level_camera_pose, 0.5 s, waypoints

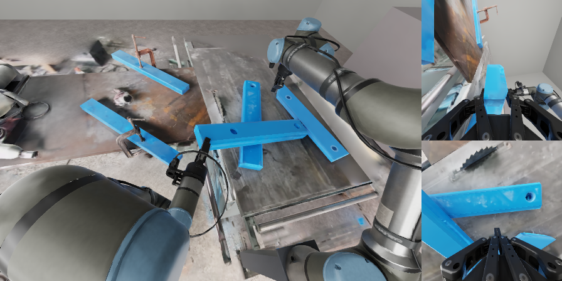R 391 550 701, -4 100 3, 24 -2 97, 1. L 31 554 342, 24 14 96, 21 -97 9, 50. Camera 705, 8 84 54, 100 -9 0
R598637425496600503524498597001 L508638335524514596521403509050

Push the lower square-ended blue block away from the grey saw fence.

R598655433500600500515500599000 L509635336523513596523403508010
